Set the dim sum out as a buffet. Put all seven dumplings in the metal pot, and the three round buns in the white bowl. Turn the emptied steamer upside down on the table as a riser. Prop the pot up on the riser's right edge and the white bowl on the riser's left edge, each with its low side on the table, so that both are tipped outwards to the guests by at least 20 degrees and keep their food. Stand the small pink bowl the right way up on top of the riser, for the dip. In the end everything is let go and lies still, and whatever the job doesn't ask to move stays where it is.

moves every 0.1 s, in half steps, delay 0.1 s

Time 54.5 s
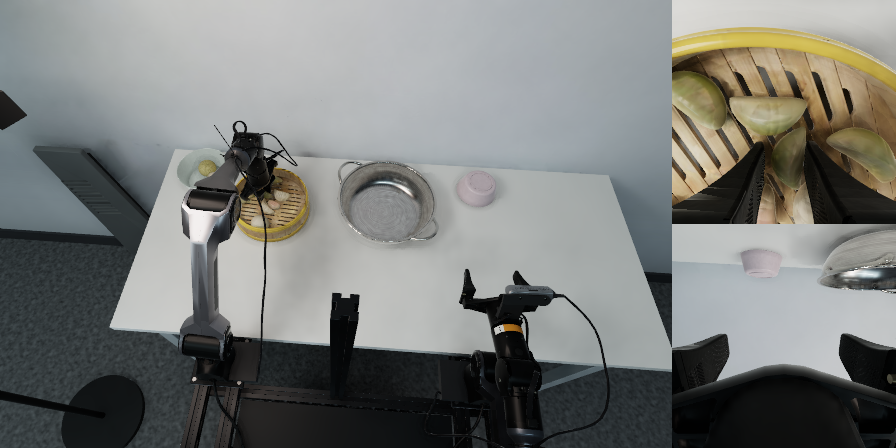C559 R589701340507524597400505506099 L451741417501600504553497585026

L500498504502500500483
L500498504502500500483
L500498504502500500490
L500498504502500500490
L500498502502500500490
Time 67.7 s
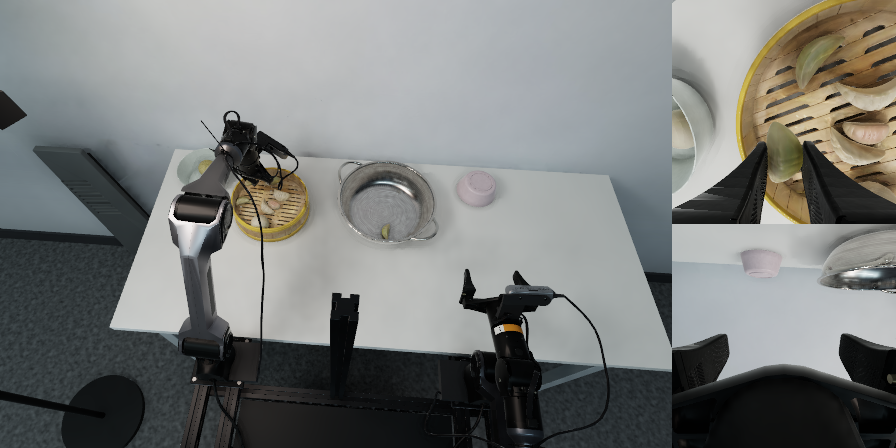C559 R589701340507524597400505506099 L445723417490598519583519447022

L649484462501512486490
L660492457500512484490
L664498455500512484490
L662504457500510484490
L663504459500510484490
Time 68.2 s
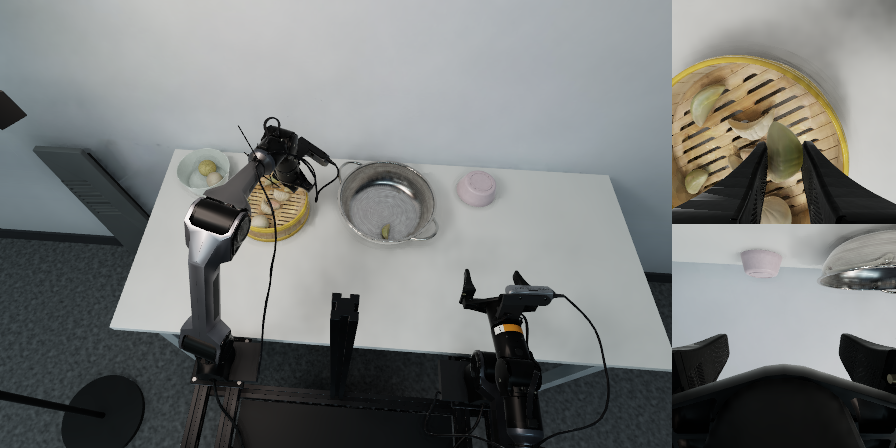C559 R589701340507524597400505506099 L475720409500598520579513440022

L665504463502510484490
L667506467502510482490
L667510465502510482490
L658520468502510484490
L648532471501510486490
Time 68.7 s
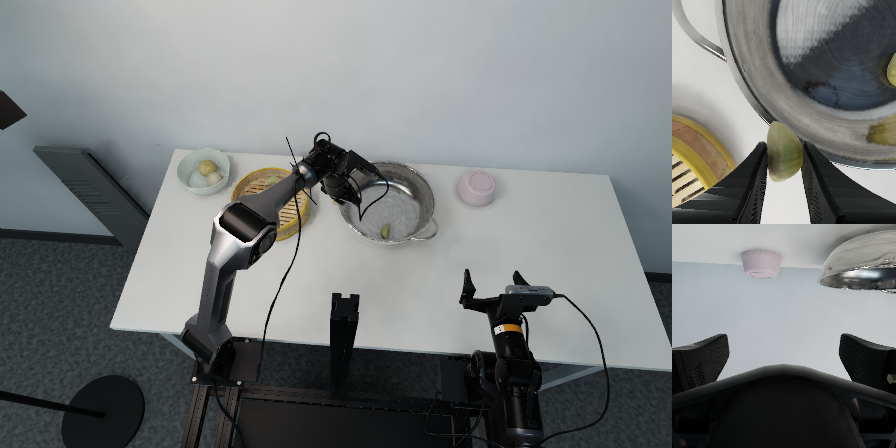C559 R589701340507524597400505506099 L508722399510598520575505434022

L611554481497506492490
L577574490494504499490
L544586499490502503490
L525590507490500505490
L515578509492500505490
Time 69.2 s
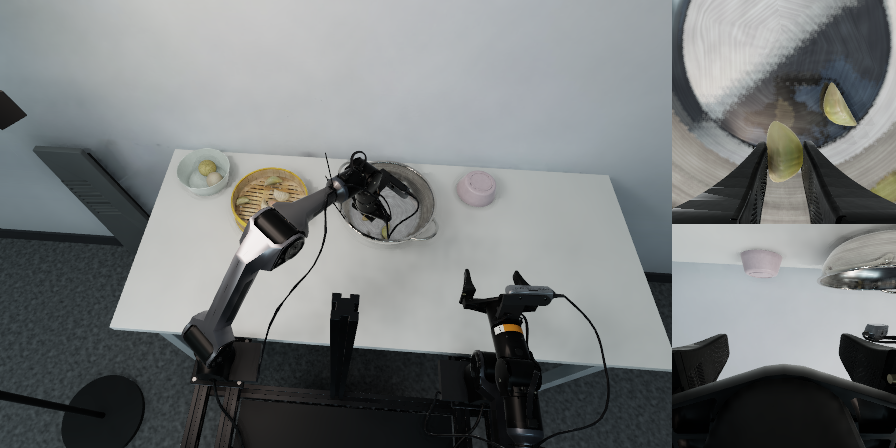C559 R589701340507524597400505506099 L526735395512598515571502430022

L513564507
L511544507
L511530509
L511518507
L509512505
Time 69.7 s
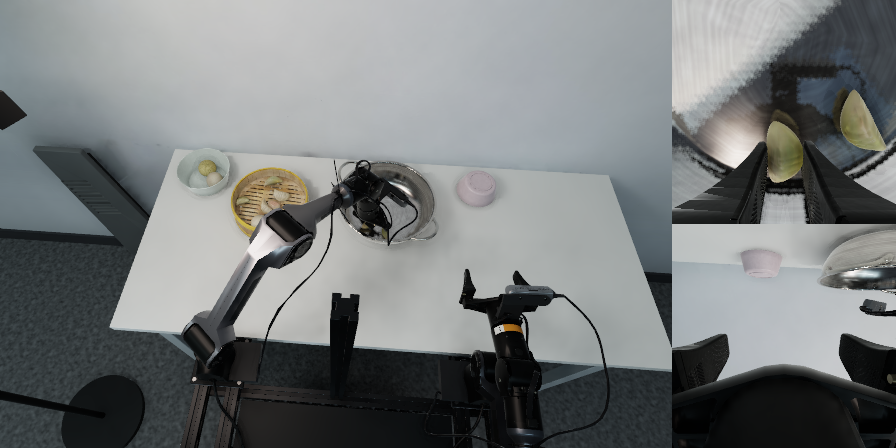C559 R589701340507524597400505506099 L526745396509599512572502430022

L506504503500500498514
L506498501500500498510
L506498501500500498505
L506500501
L506500501
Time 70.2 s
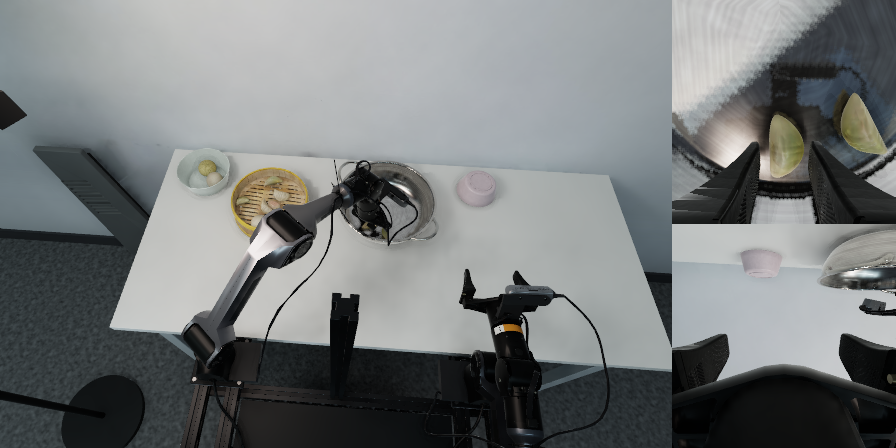C559 R589701340507524597400505506099 L526745396509599512572502430032

L506500501
L506500501
L506500501
L504500502
hold
L500504500
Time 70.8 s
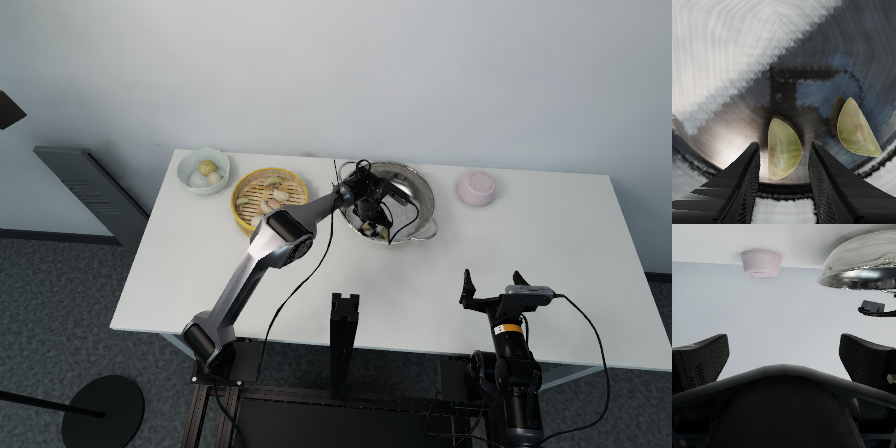C559 R589701340507524597400505506099 L527745396510599513572501430032

hold
hold
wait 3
L498476498502500498500
L498454498504500496500
L492416497507496491500
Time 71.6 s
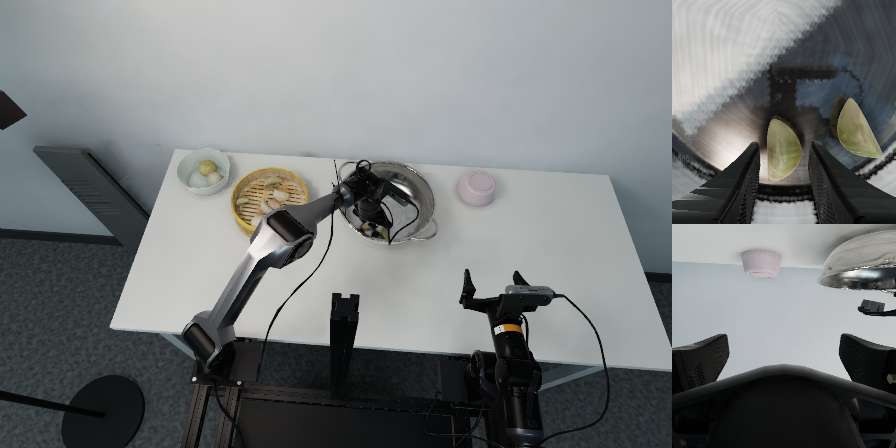C559 R589701340507524597400505506099 L527744396511599513572501430032

L483388496509492489500
L460386502507472487500
L435396511503450486500
L404432524495426486500
L383460532490410485500
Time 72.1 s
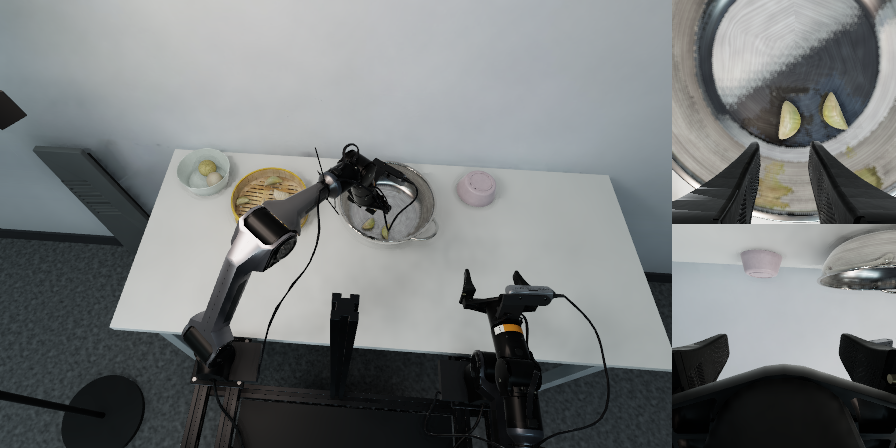C559 R589701340507524597400505506099 L522723397517597520582497443032

L371486537486402485500
L370496542488400485500
L372498543490398485500
L372498541492398485500
L372496541492400483500
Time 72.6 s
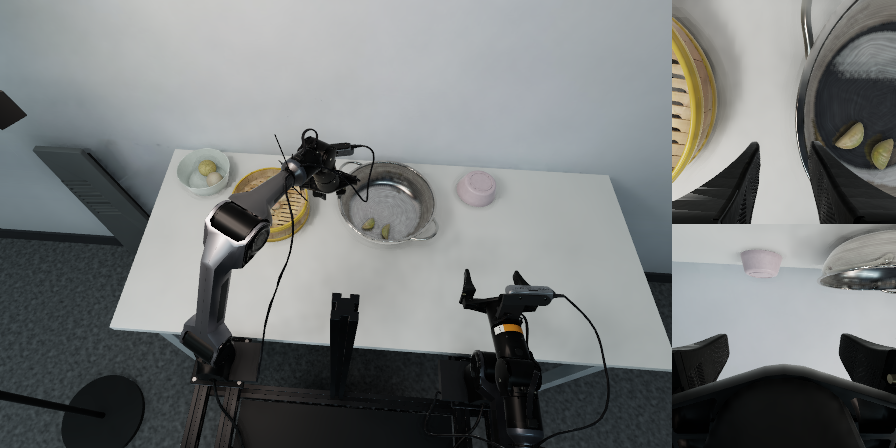C559 R589701340507524597400505506099 L498721403511597520599487509032

L370496542492400485500
L372502541490402485500
L373508539489402487500
L392518529487416489500
L410528523485430493500
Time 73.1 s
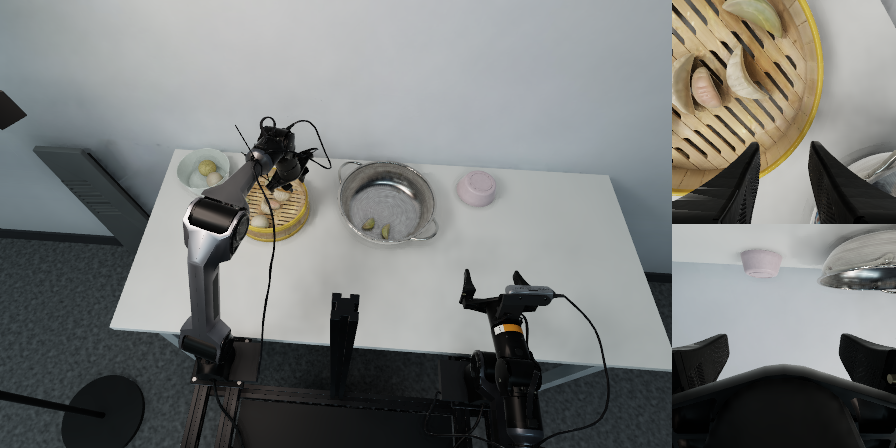C559 R589701340507524597400505506099 L473721412507598520568481571032

L445532516488458497500
L469532509490476501500
L484522504494490501500
L490510501
L492504501
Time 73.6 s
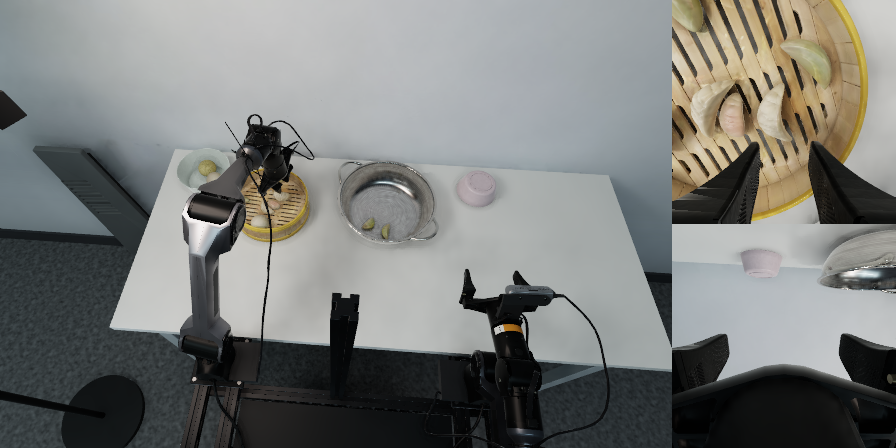C559 R589701340507524597400505506099 L465726415504599514548486586032

L492502501
L492500501
L492500501
L492502501
L494500501
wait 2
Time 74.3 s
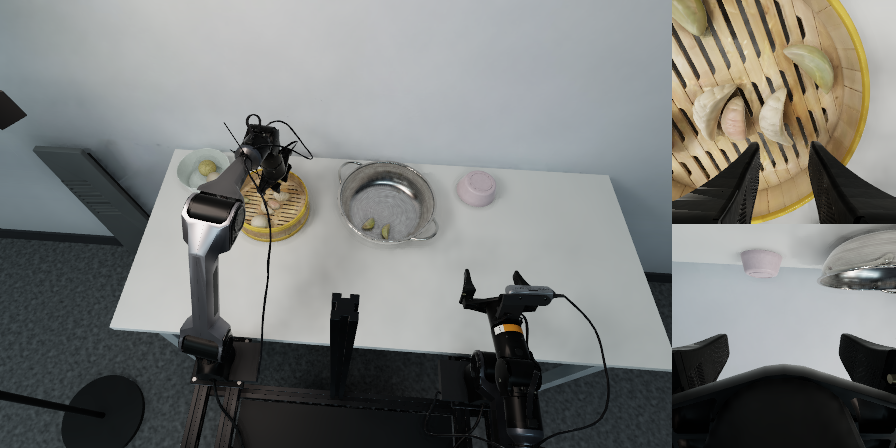C559 R589701340507524597400505506099 L464726415504599514547486587032

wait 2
L500514500496500502500
L498530500494500503500
L498548502490500503500
L496560502488500503500
L496558500488500503500
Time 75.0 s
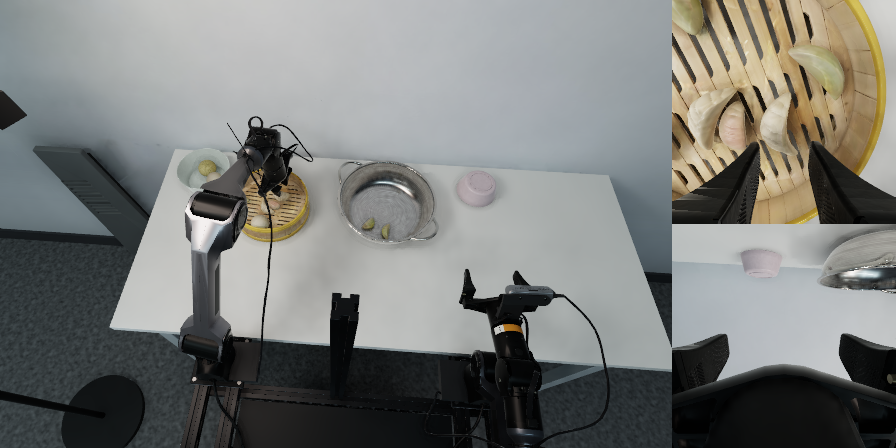C559 R589701340507524597400505506099 L464732415503599510547490588032

L498552500490500503500
L498536502494502503500
L500526504496502502500
L500512504
L500504502
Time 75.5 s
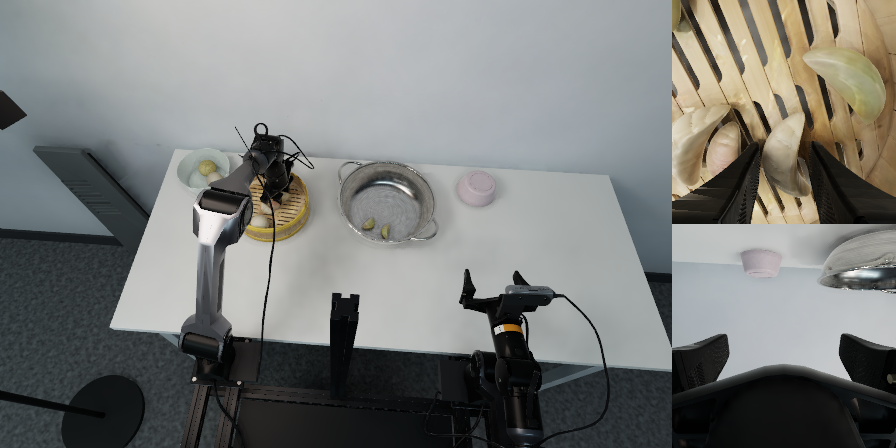C559 R589701340507524597400505506099 L464741415502600504547496588032

L500500502500502500481
L500500500500502500481
L500500500500502502490
L500500500500500502492
L500500500500500500493
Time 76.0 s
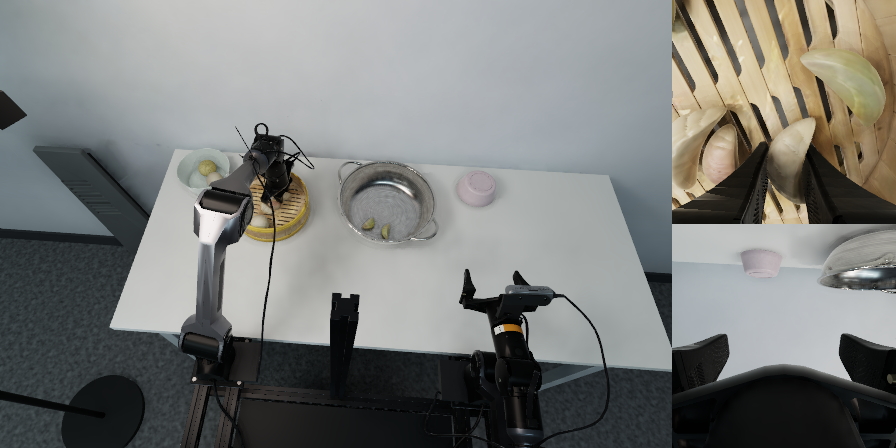C559 R589701340507524597400505506099 L464741415502600504547496588020

L500500500500502500493
L502482498504502500490
L502462498508500499490
L500430498516500496490
L500406496522500496504
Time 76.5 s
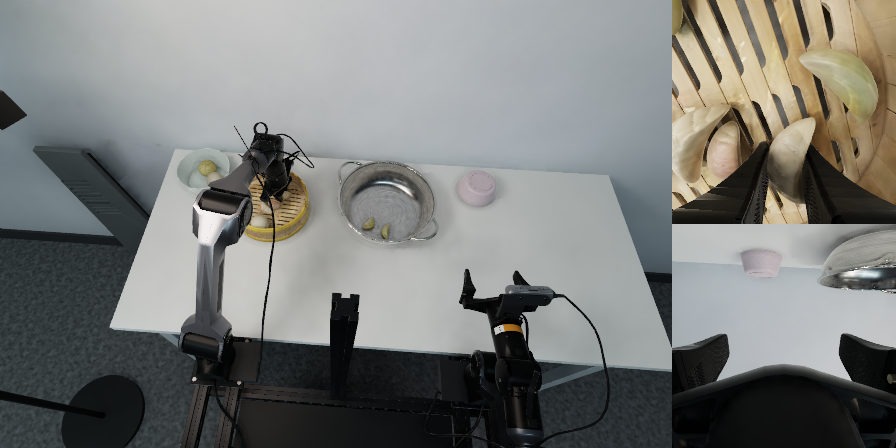C559 R589701340507524597400505506099 L463738415502600506547494588020

L500414498520500496500
L500432502518500496490
L500464502510500497490
L498486500506500499504
L498496500
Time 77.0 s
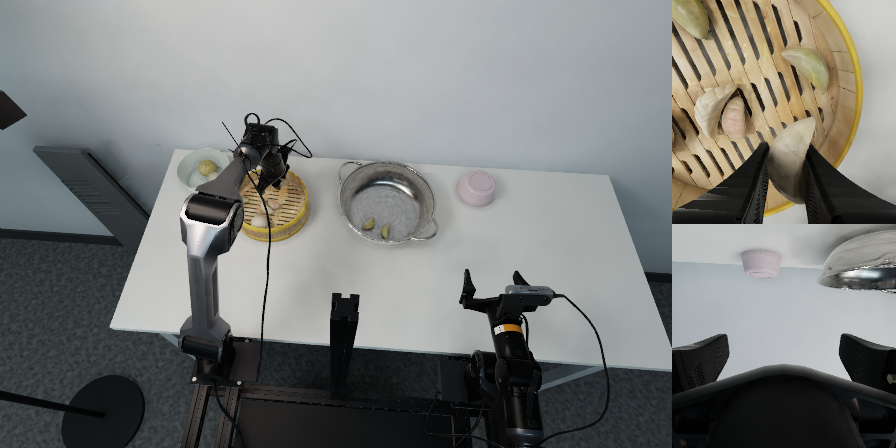C559 R589701340507524597400505506099 L464724415504599515547484587020

L498496500502500500490
L498494500
L500494500502500500504
L500496500
L498498502502500500490
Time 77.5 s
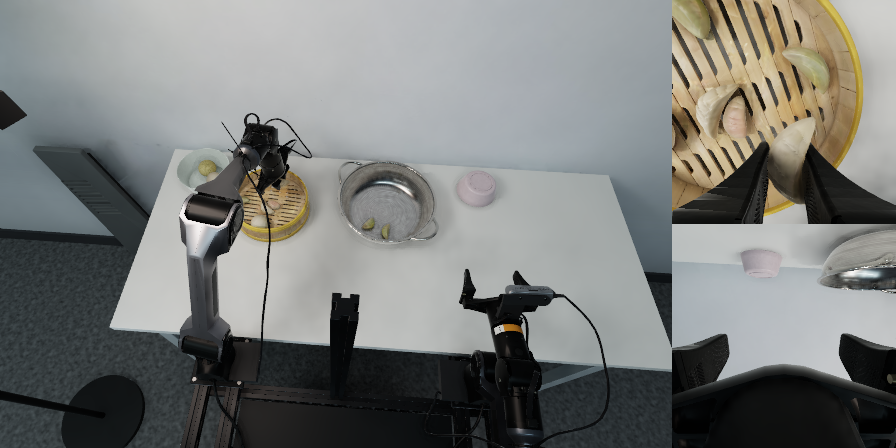C559 R589701340507524597400505506099 L464724415504599516547484587020

hold
L498500500502500500504
hold
L500500500500500500490
hold
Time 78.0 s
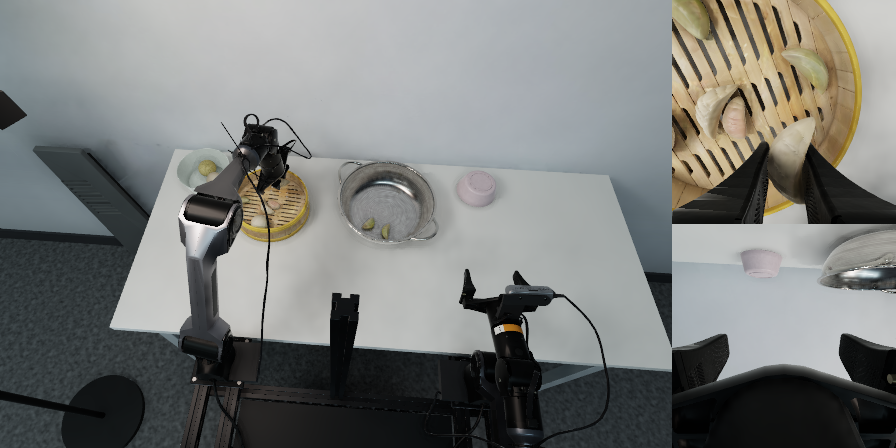C559 R589701340507524597400505506099 L464724415504598517547483587020

L500500500500500500504
L520492500502506500500
L540484500504514500490
L584476495510528499490
L624470491512540499504
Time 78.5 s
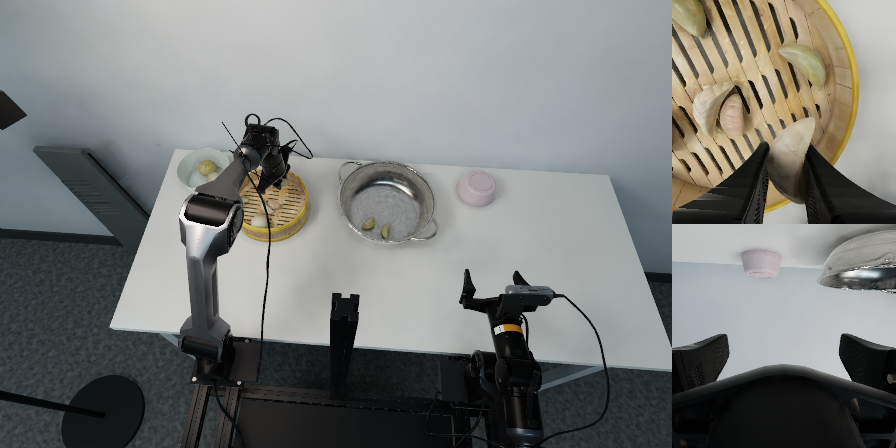C559 R589701340507524597400505506099 L466723415505598517549482585020

L653482486514550499500
L664494487514552499500
L665502485514554499490
L665504485514554501490
L665506485516554500504
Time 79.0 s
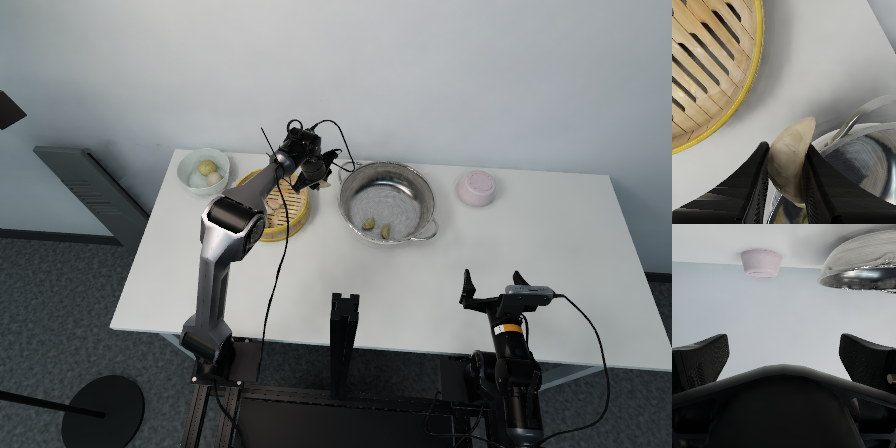C559 R589701340507524597400505506099 L495721412513596523574475563020

L665506483516554498500
L653520484514550499500
L641534485512546501500
L606558491504534504500
L574578494499524506500
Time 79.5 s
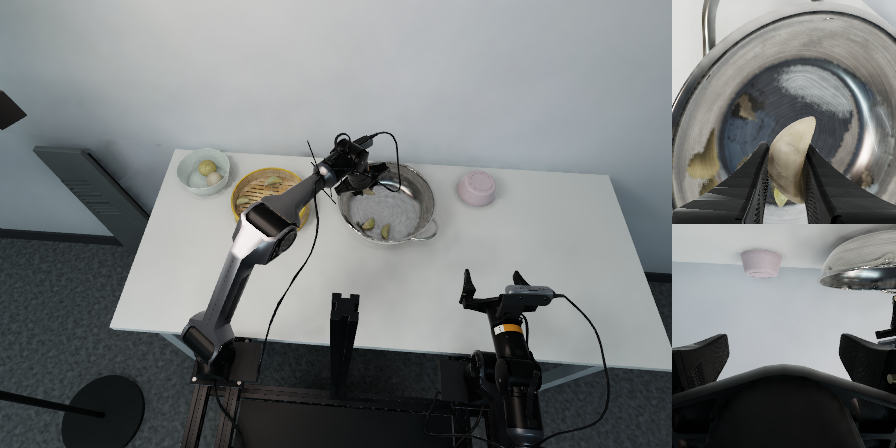C559 R589701340507524597400505506099 L526725410522594527590470532020

L540586496495514507500
L520588498493506507500
L514574499494504505500
L516560502496502502500
L516540502
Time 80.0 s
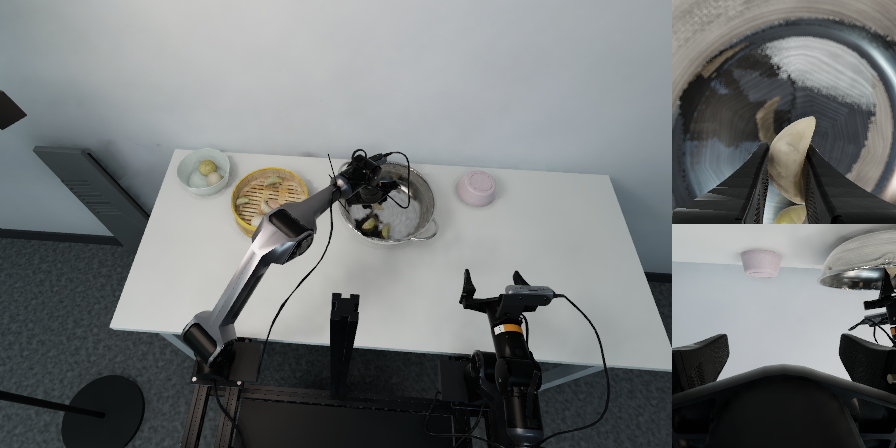C559 R589701340507524597400505506099 L531742409519596521593476526020

L514528503
L512514501
L512506499
L514494499502502498514
L512488499502502498510
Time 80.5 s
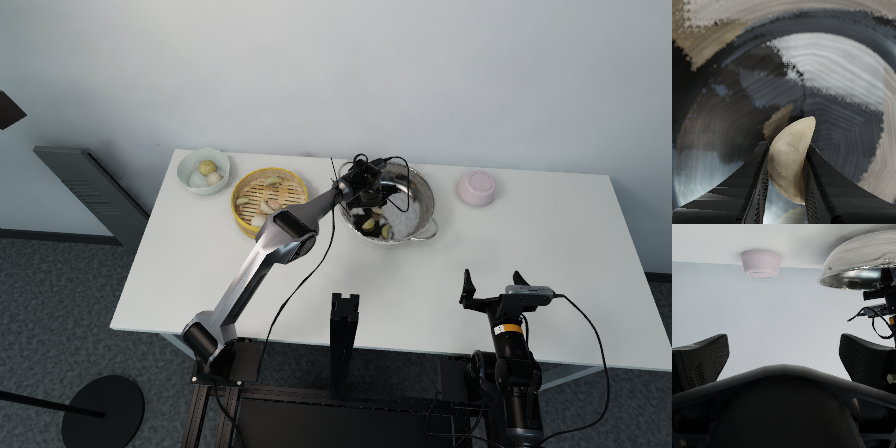C559 R589701340507524597400505506099 L532746410518596521594477527022

L512490497
L510496495
L510496495
L510496495
L508496495
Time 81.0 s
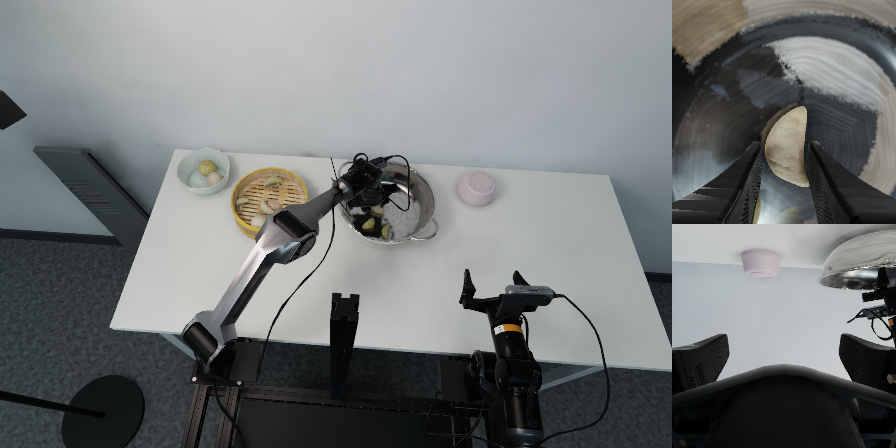C559 R589701340507524597400505506099 L532745411519596522593476526030

L507498493
L507500493
L505500493
L504500496
hold
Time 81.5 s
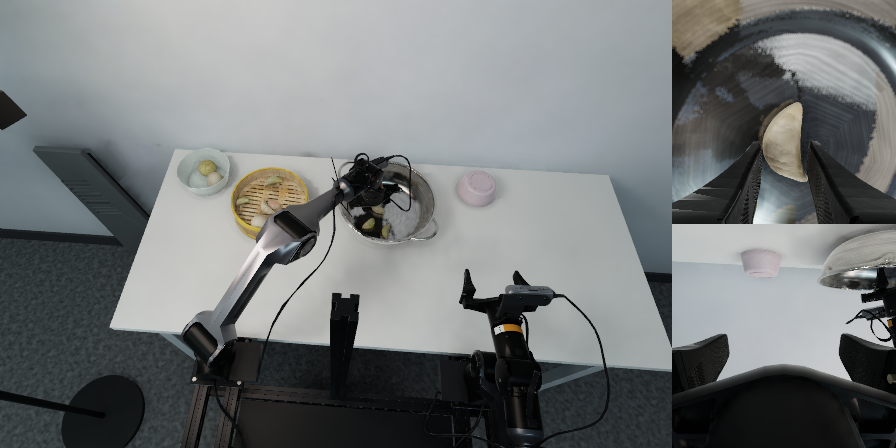C559 R589701340507524597400505506099 L533745410519596522593475526030

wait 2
L500478498502500498500
L498454496
L485418491506498495500
L475390491507494493500
L437390492505478493500
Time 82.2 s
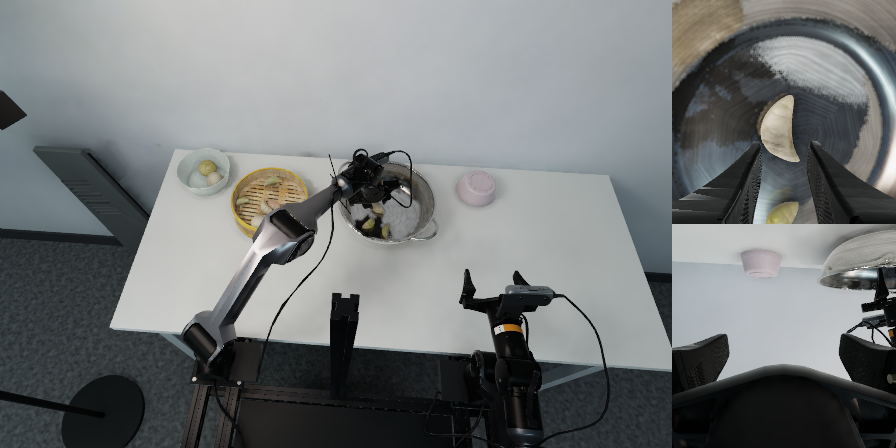C559 R589701340507524597400505506099 L533736409521595523593474525030

L405402498501464494500
L358440507496444496500
L331468515494434499500
L317490519494428501500
L315500517492426501500
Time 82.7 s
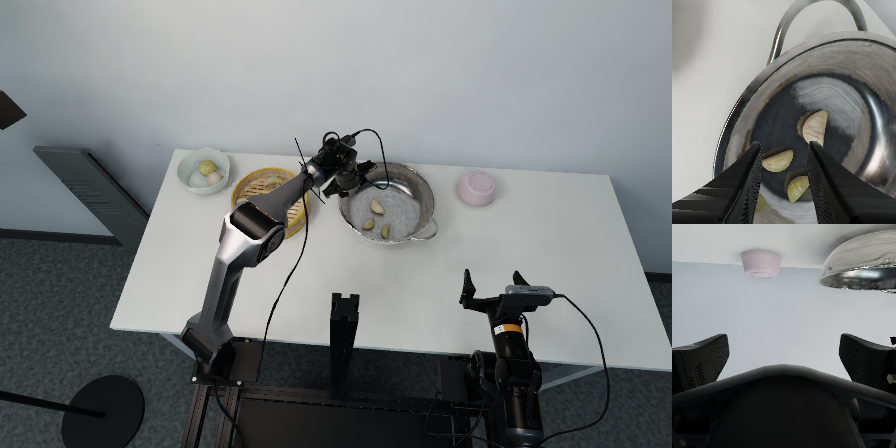C559 R589701340507524597400505506099 L511720408515595527581472552030

L317502515492426499500
L316502513492428499500
L316502511494428501500
L316502509494428501500
L318506507492428501500
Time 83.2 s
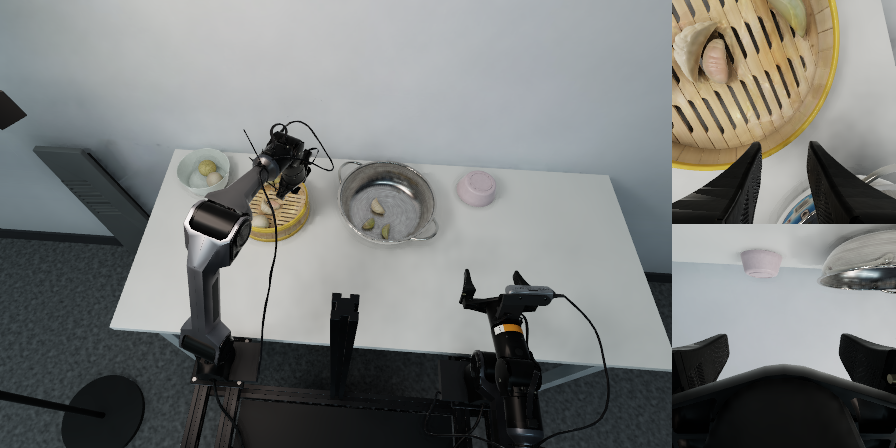C559 R589701340507524597400505506099 L474720411501597525545477586030

L318508505490428501500
L343522500486440503504
L369534497484450504500
L417540498486468501500
L454540499490482501500
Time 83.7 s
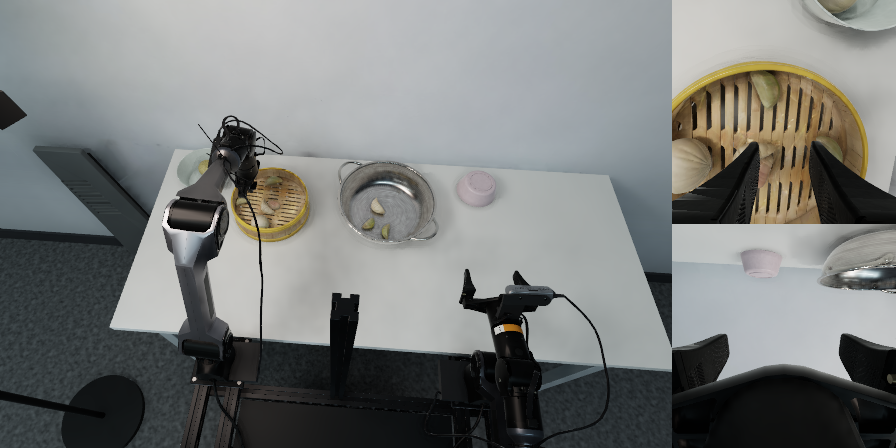C559 R589701340507524597400505506099 L443722412490598517505484599033

L478526500494492501500
L488514501
L490506501
L490504501
L490504501
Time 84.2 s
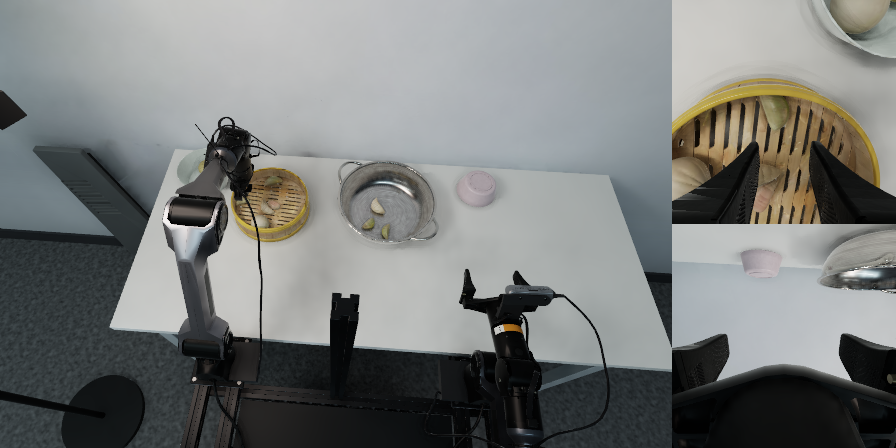C559 R589701340507524597400505506099 L440726412490599513501487599033

L490504501
L492504501
L494504501
L496502500
hold
hold
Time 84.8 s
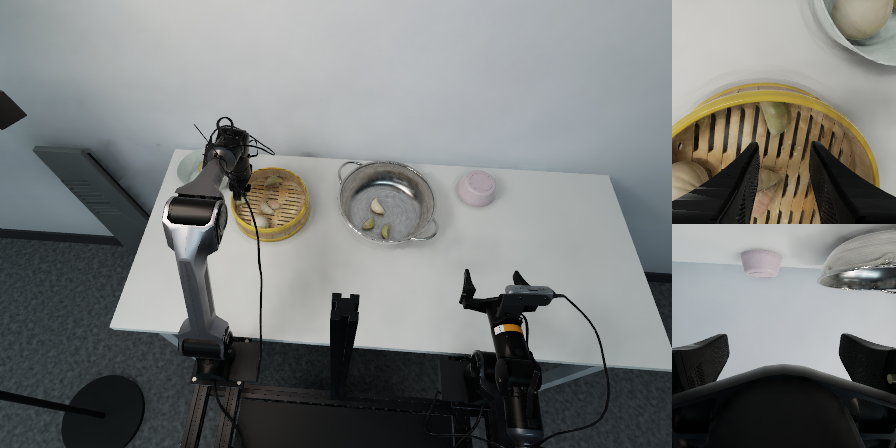C559 R589701340506524597400505506099 L439726412489599513500487599033

hold
L500514498496500500500
L500528498492500501500
L498548496488500501500
L498560496484498500500
L498558496486498499500
L498552496488500499500
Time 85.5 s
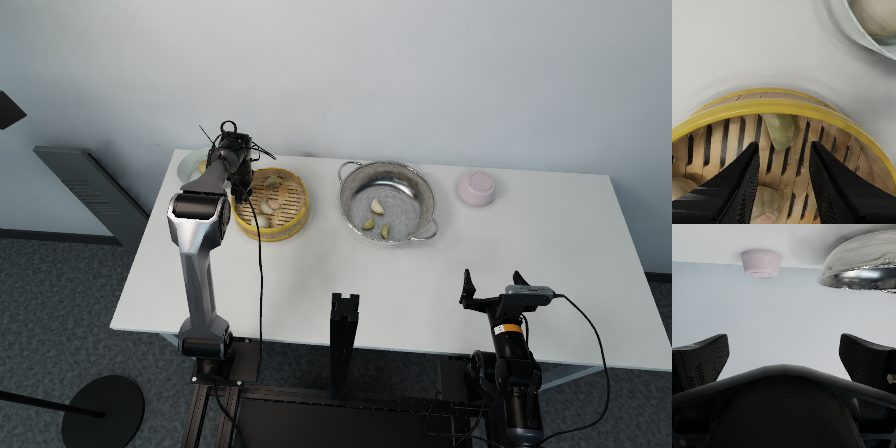C559 R589701340506524597400505506099 L438734412489599506499494600033

L500536496492500499500
L502526500494500499500
L502514502
L502506502
L504502498498500498480
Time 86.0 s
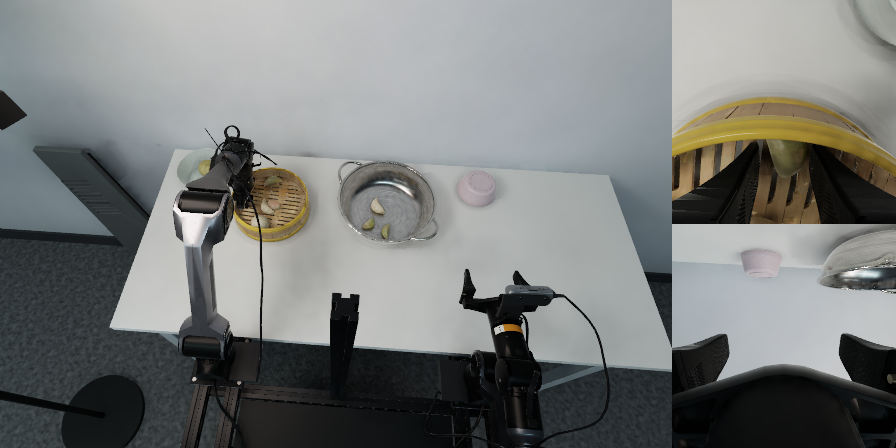C559 R589701340506524597400505506099 L437741412488599501499499600033

L504502498498500500480
L504502498498500500490
L504500496500500498490
L504500498500500498490
L504482498504500500490
L504464496508502499490
L506432495516502498490
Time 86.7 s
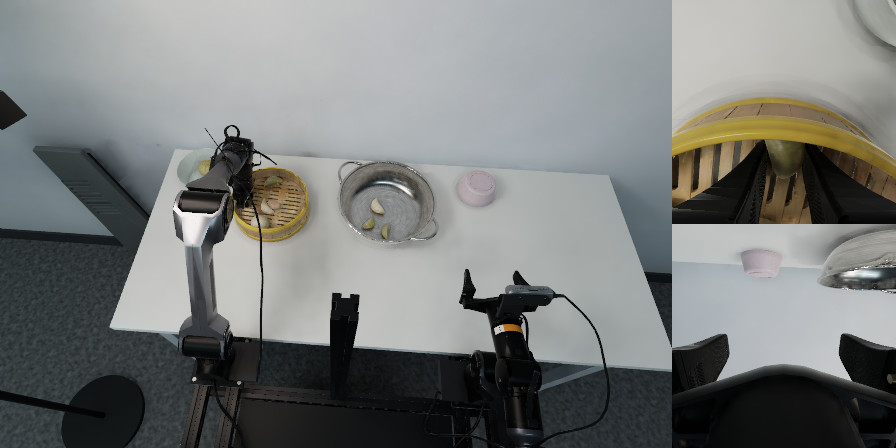C559 R589701340506524597400505506099 L437740412488599501499499600024

L506408497522502500490
L506416501520502500490
L506432501518502500490
L504462500510502501490
L502482498
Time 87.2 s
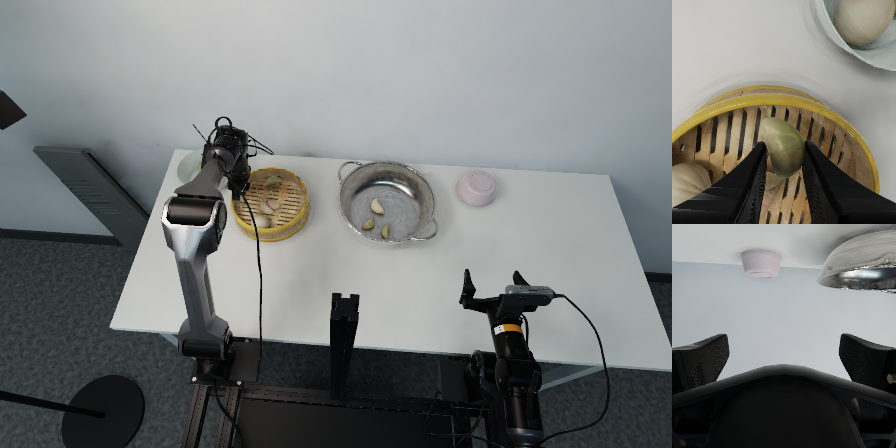C559 R589701340506524597400505506099 L438725412489599513499487599024

L502494500
L502496498
L502496500
L502496500
L502496500
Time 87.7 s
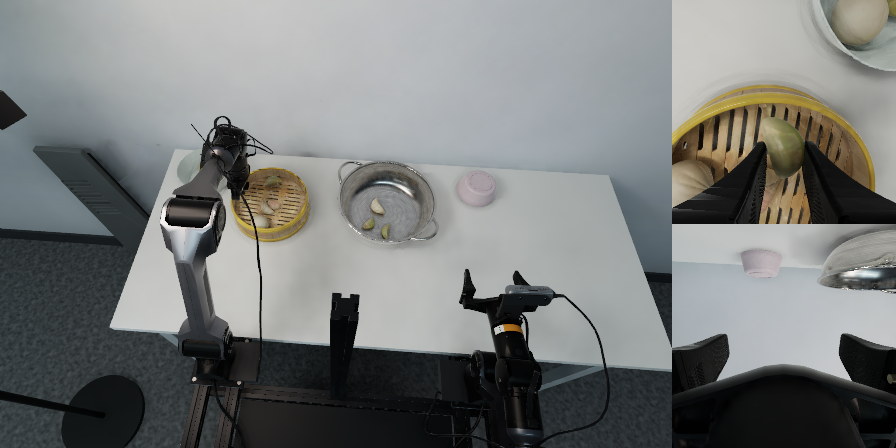C559 R589701340506524597400505506099 L438724412489599513499487599024

L502498502
L502498502
hold
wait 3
L524496496500508498490
L546490493502514498490
